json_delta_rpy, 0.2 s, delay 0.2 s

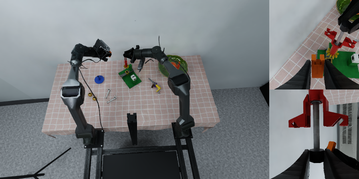R 485 28 251, 34 88 -33, -93 36 0, 19. L 484 143 269, 42 -64 -64, -83 -55 0, 16. Camera -187 8 1011, 46 -2 -89, -8 -100 -2

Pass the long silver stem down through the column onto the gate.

{"right": {"position": {"x": 0.1, "y": -0.4, "z": -5.9}, "grip": 0.15}, "left": {"grip": 0.00}}
